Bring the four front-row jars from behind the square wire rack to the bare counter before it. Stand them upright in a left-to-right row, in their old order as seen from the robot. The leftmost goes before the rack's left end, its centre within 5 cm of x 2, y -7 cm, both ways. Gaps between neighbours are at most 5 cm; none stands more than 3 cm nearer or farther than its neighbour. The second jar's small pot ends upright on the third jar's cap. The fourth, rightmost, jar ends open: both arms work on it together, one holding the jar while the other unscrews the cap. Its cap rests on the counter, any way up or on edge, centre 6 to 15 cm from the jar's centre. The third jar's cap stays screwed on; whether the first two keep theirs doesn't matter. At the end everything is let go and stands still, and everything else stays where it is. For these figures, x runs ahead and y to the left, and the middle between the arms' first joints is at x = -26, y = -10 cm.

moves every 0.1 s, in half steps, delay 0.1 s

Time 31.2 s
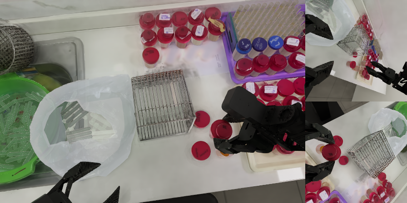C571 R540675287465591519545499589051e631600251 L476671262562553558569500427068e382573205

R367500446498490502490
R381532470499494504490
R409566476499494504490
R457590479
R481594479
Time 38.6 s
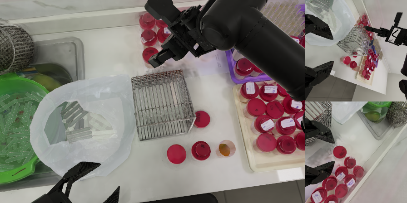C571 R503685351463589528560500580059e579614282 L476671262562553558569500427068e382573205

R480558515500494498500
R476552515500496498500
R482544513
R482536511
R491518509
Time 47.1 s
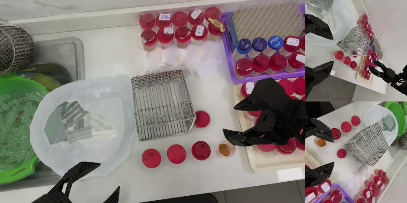C571 R548674296454585527550500587064e640589237 L476671262562553558569500427068e382573205

hold
hold
hold
hold
hold
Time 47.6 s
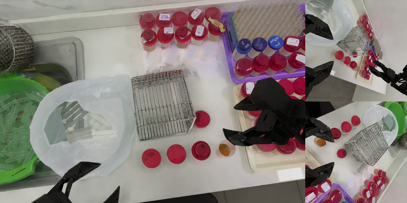C571 R548674296454585527550500587064e640589237 L476671262562553558569500427068e382573205

hold
hold
hold
hold
hold
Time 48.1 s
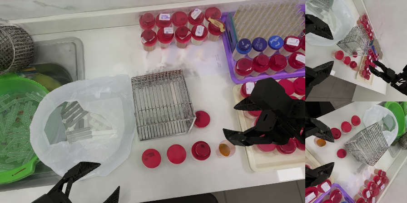C571 R548674296454585527550500587064e640589237 L476671262562553558569500427068e382573205

done
